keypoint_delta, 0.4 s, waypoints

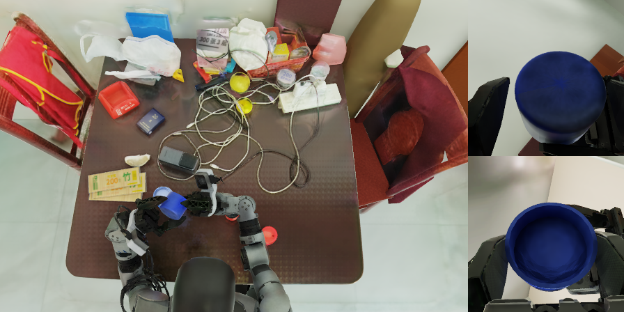R -135 788 176, -67 -74 -13, -74 64 20, 56. L -140 784 159, 87 -46 19, 50 75 -45, 69. Camera 1108, 0 94 35, 100 0 0

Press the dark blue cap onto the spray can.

R500500500470526508530474492 L500501500481469518520528483
